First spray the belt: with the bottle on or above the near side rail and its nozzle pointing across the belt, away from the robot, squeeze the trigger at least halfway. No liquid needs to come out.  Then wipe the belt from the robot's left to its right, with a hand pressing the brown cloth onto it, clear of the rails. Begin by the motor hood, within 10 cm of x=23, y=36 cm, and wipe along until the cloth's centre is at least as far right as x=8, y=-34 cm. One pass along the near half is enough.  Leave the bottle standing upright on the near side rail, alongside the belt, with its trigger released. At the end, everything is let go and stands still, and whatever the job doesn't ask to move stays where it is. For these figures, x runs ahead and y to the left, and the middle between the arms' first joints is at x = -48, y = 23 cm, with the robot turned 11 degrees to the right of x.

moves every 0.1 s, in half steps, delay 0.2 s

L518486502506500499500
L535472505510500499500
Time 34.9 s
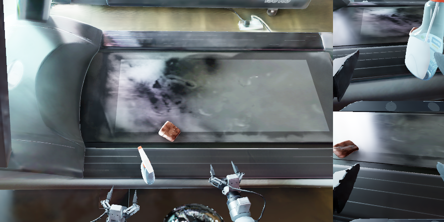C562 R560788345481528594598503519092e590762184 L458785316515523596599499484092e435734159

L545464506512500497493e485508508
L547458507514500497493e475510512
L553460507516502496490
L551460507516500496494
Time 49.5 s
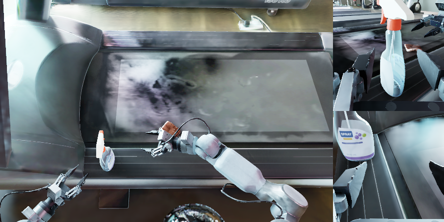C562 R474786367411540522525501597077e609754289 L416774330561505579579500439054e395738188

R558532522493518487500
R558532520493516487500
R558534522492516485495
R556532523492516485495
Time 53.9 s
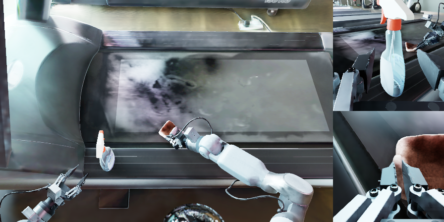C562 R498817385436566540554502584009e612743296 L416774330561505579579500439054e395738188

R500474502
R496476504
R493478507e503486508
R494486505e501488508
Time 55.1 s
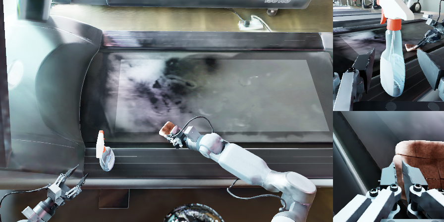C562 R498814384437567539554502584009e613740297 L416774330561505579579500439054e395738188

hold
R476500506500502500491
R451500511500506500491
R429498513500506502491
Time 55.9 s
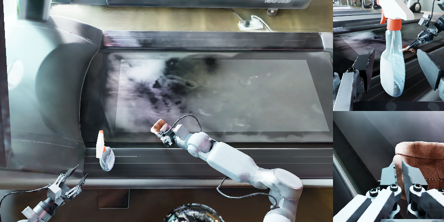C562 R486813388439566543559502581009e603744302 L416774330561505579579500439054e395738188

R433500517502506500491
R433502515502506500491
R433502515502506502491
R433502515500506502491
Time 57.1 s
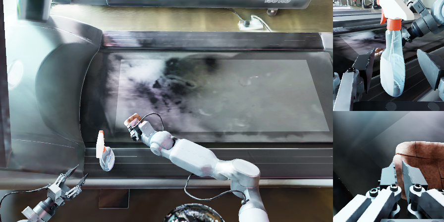C562 R451813397443563552568502573009e570747311 L416774330561505579579500439054e395738188

R490514503e485486510
R498514502
R500518500
R498518498
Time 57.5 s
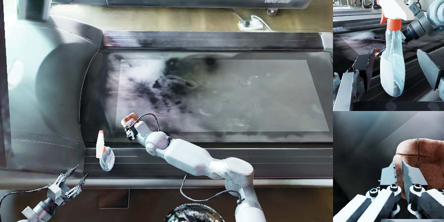C562 R447815398443563552569503572009e566746312 L416774330561505579579500439054e395738188

R498520496
R499520494
R501518494
R501516494
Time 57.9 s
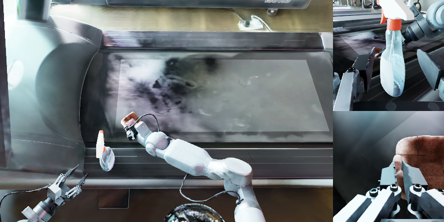C562 R447817398443562553569503572009e565746312 L416774330561505579579500439054e395738188

R501514492
R501512492
R501512492
R501514492
R501512494
R501512494
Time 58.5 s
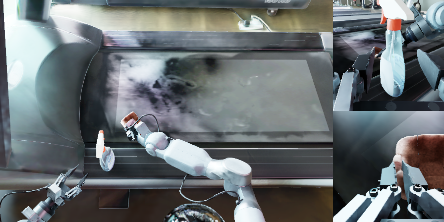C562 R447817399443562553569502572009e564746312 L416774330561505579579500439054e395738188

R501510494
R501510494
R501510494
R501510494
R501510494
R501510494
R501510494
R501510494
R524510494500502498491
R546510496500506498491
R570512497498508498491
R585516502498508496491
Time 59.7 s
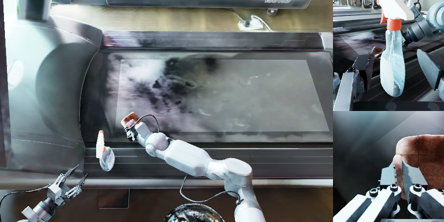C562 R448817398443562554570502572009e566746312 L416774330561505579579500439054e395738188

R593516505498508496491
R595516505498510496491
R595516507498510496491
R593516505498510496491
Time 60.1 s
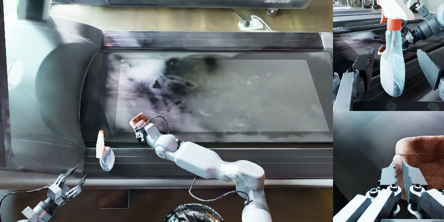C562 R460816398444562556572503569009e577747310 L416774330561505579579500439054e395738188

R595516505498510496491
R595516505498510496491
R595516505498510496491
R595516505498510496491
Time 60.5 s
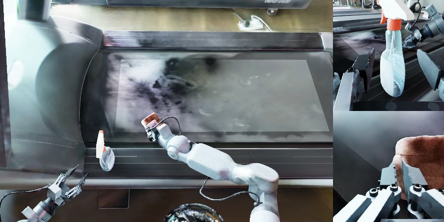C562 R475816398447562558576503565009e588747307 L416774330561505579579500439054e395738188

R595516503500510496491
R595516503500510496491
R595516503498510496491
R597516505498510496491
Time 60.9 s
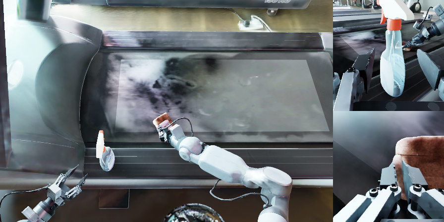C562 R490816399450562561579503562009e599746303 L416774330561505579579500439054e395738188

R595516503498510496491
R595516501498510496491
R595516501498510496491
R595516501498510496491e543500464
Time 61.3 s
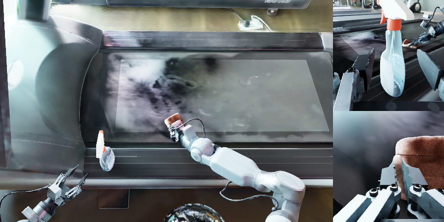C562 R504816400453562563582503558009e608744298 L416774330561505579579500439054e395738188

R595516501498510496491e541500462
R595516501496510496491
R597516503497510494491
R599514502498510496491
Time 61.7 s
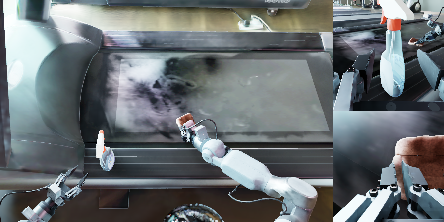C562 R519817400456562565584503553009e615743292 L416774330561505579579500439054e395738188

R597514501498510496491
R599514500498510496491
R594514499498510496491e531496465
R594514499498510496491e529496463
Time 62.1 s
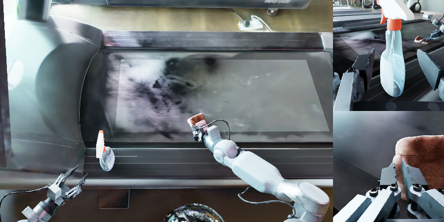C562 R534817401460562567587503549009e622740287 L416774330561505579579500439054e395738188

R594514499498510496491
R597514501498510496491
R599514500498510496491
R599514500497512494491
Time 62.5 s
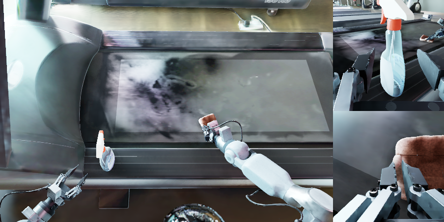C562 R548817401463562569589503545009e628738282 L416774330561505579579500439054e395738188

R600514500497512494491
R599514500498510496491
R600514500498510496491e519494470
R602514500496512496491e517496470
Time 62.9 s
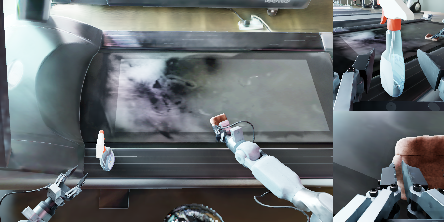C562 R562817402466562571591503541009e632735277 L416774330561505579579500439054e395738188

R600514498496512496491
R600514498498510496491
R600514498498510496491
R602514498497512494491
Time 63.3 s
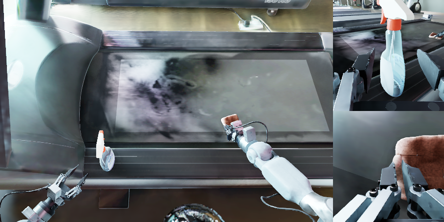C562 R577817402469563572593504536009e635734273 L416774330561505579579500439054e395738188

R604514498497512494491
R600514496498510496491
R602514496496512496491
R604514496495512494491
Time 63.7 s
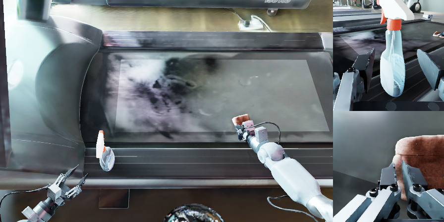C562 R592817403473562573595504532009e638731270 L416774330561505579579500439054e395738188

R602514496497512494491e506500481
R604512496497512494491e506502481
R594512493496510496491
R590512493496510496491
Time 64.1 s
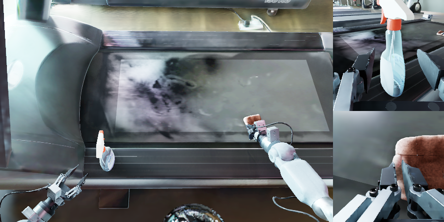C562 R606817404477563574596504527009e639730267 L416774330561505579579500439054e395738188

R562502494498508496491
R539490492497504494491
R522490494498502496514
R510490499500502498510
